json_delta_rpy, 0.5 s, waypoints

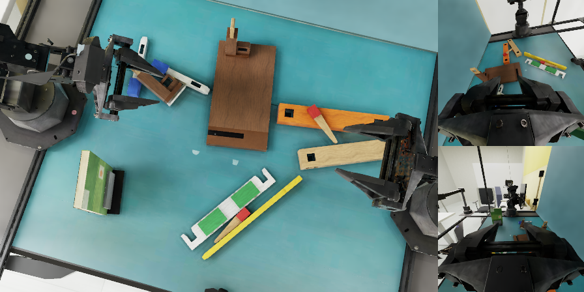R -4 -179 307, -1 100 1, 100 1 3, 65. L 48 170 221, 16 -91 -39, -98 -8 -20, 44. Camera -206 -21 979, 23 6 -97, 26 -97 0

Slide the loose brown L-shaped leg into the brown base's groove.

{"left": {"position": {"x": 59.5, "y": 28.7, "z": -85.6}, "rotation": {"roll": 34.3, "pitch": -4.1, "yaw": -5.6}}}
